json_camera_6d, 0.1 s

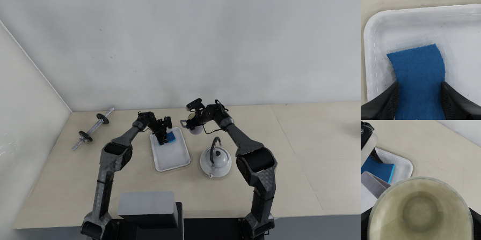R 79 8 893, -28 21 94, 81 -47 34, 88. L -90 104 1020, 36 52 77, 18 77 -61, 50. Camera 887, -3 -62 -78
{"right": {"position": [0.079, 0.008, 0.893], "rotation": [-0.515, -0.856, 0.040, 0.812, -0.472, 0.344], "gripper": 0.088}, "left": {"position": [-0.090, 0.104, 1.020], "rotation": [0.916, -0.358, -0.182, 0.182, 0.774, -0.606], "gripper": 0.050}}

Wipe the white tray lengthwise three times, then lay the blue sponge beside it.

{"right": {"position": [0.079, 0.008, 0.893], "rotation": [-0.514, -0.857, 0.040, 0.812, -0.472, 0.343], "gripper": 0.046}, "left": {"position": [-0.097, 0.094, 1.030], "rotation": [0.922, -0.346, -0.172, 0.179, 0.776, -0.605], "gripper": 0.048}}
